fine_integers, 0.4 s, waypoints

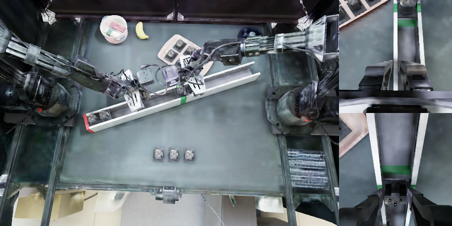R 56 -40 80, -11 28 -95, -93 -36 0, 31. L 32 97 59, 20 -53 -83, -94 -35 0, 8. Camera -270 -1 813, 30 2 -96, 4 -100 -1
5641,-3957,8015,-24280,16715,3741,3134,3180,9679,5931,22358,-15451,6901,771

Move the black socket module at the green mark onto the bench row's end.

10904,-18727,8026,-24289,16703,3745,2416,3183,9677,5931,22360,-15469,6898,0
